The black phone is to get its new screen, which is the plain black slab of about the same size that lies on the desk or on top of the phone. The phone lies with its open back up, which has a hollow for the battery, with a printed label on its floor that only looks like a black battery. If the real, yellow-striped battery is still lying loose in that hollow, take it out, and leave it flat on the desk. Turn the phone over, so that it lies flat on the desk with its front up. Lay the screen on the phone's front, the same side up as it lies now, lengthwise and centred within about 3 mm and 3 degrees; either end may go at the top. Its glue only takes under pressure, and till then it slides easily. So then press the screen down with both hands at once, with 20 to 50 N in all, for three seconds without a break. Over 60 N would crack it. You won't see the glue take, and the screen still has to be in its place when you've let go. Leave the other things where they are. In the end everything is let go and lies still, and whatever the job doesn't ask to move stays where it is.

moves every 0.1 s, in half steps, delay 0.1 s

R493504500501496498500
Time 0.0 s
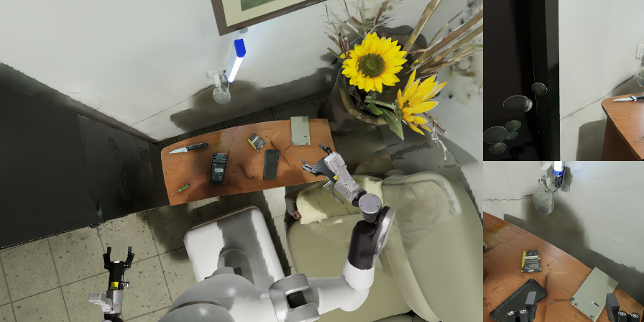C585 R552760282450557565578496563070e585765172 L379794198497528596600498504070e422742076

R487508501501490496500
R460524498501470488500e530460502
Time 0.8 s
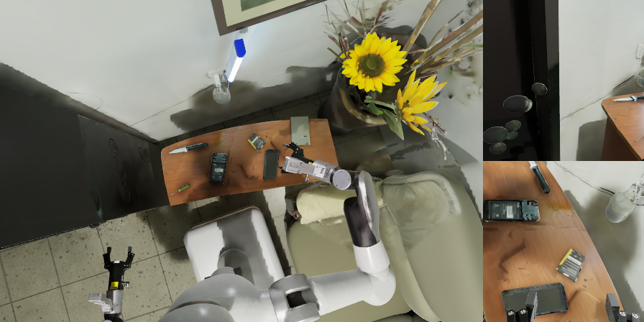C585 R526775281433568530520478595070e597743189 L379794198497528596600498504070e422742076

R434554499505438469500
R458546496503456472500e438294621
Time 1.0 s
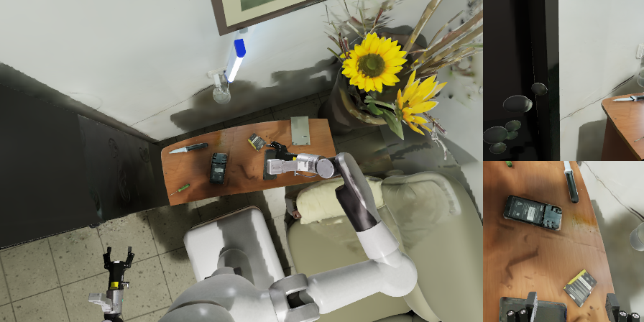C585 R515780282433572516495474596070e598723202 L379794198497528596600498504070e422742076

R445558494502448470500e397364630
R415568490504432468500
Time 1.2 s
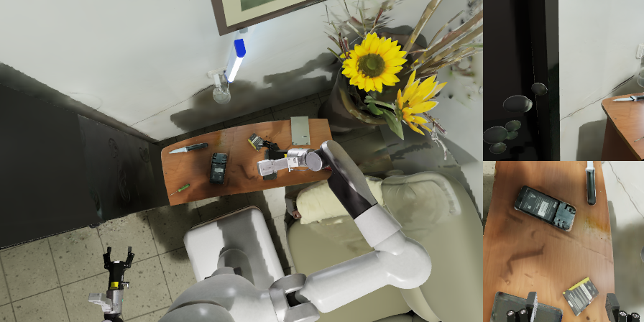C585 R510783282437578507477472593070e590703215 L379794198497528596600498504070e422742076

R402578488502426467500
R404578489502426467500e420624602
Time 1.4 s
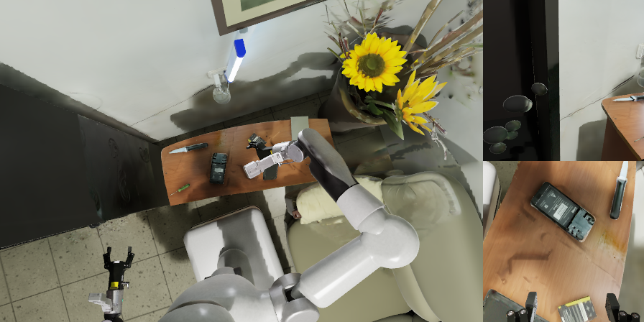C585 R499791282451587491444476579070e576699230 L379794198497528596600498504070e422742076

R406568483515436479500
R439548488513460492500e488632526
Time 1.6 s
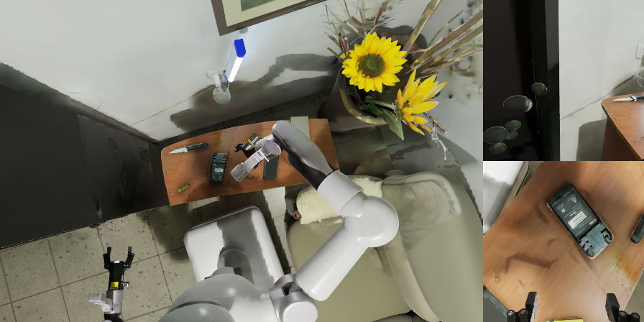C585 R492796281460590486428478566070e571709237 L379794198497528596600498504070e422742076

R465530490507482498500e496582509
R487516491
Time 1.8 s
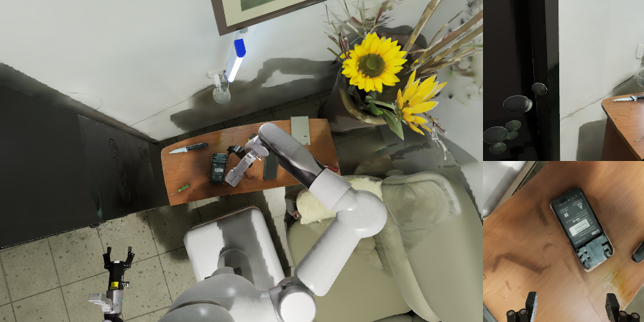C585 R488799280462591485423477559070e570717238 L379794198497528596600498504070e422742076

R501506496
hold
